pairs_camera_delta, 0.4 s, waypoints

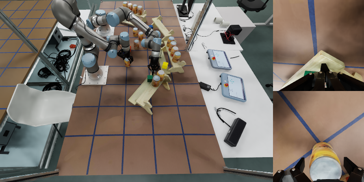R -98 -316 1273, 1 49 87, -81 -51 29, 88. L 161 -170 1182, -7 89 44, 100 5 7, 0. Camera 1005, -1 -49 -87

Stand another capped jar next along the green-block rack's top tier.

R: position x=+0 y=-2 z=-3 rotation rx=+0.0 ry=+0.4 rz=-0.2 grip=-40 | L: position x=-1 y=+0 z=+3 rotation rx=+0.4 ry=-0.3 rz=+0.1 grip=+1
